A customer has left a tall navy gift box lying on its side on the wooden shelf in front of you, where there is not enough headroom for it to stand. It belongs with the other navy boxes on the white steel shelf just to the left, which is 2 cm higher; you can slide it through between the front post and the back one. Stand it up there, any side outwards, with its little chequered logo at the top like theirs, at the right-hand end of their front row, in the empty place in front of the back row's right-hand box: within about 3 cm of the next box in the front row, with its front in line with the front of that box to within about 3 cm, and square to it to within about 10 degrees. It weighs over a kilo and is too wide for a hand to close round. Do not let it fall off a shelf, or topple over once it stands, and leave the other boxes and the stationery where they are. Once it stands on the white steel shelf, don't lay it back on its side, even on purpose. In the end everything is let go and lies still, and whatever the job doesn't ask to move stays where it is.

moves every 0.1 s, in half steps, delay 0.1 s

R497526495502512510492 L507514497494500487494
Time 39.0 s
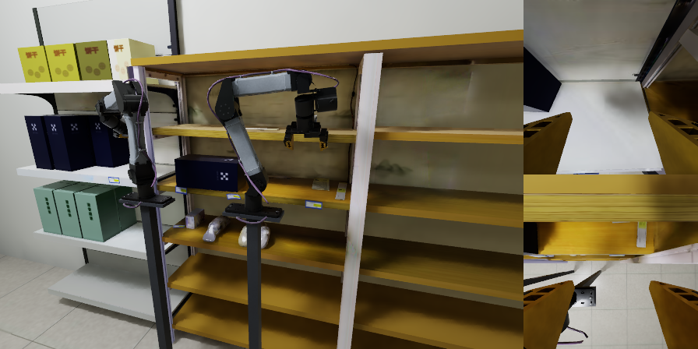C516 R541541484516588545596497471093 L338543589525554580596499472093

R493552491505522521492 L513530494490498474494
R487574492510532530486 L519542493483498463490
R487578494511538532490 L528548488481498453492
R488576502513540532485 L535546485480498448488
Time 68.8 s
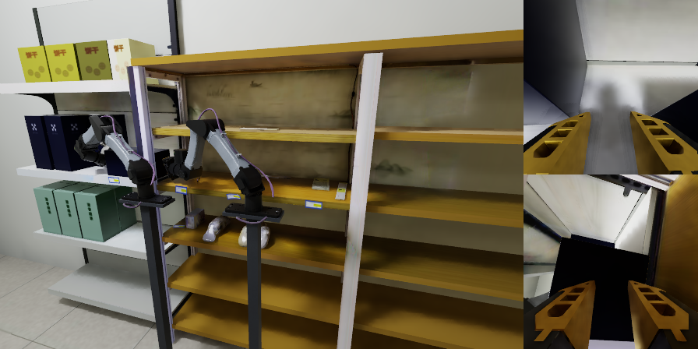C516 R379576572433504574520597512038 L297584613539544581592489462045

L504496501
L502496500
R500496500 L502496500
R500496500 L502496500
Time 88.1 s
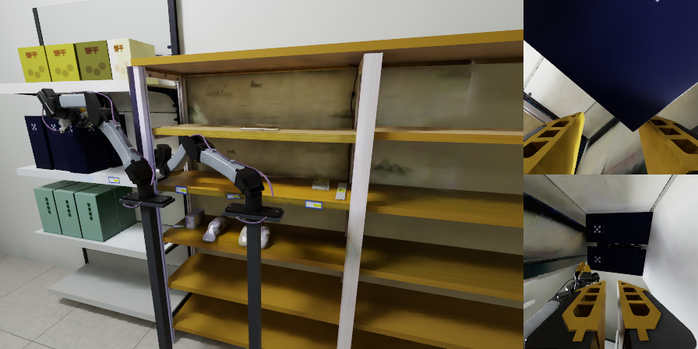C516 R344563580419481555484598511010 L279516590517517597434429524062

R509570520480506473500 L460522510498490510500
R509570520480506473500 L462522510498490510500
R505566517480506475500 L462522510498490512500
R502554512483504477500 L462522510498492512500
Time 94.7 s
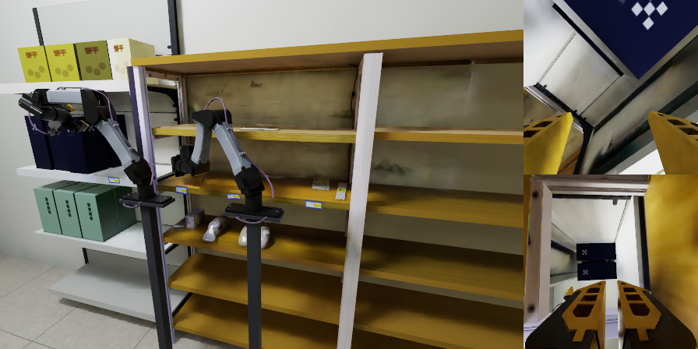C516 R389572564434509574506600494010 L282517570515518597433430523092

R498510498 L498506502
R498512498 L498506502
R498512498 L498506502
R498512498 L498506502
R498512498 L499506504
R498512498 L499506504
R498510498 L498506502
R498510498 L498506502
R500510498 L498506502
R498510498 L500506502
R498510500 L498506502
R498510500 L498506502
R498510500 L500506502
R498508500 L499506504
R498508500 L499506504
R498510500 L498508502
R498508500 L498508502
done
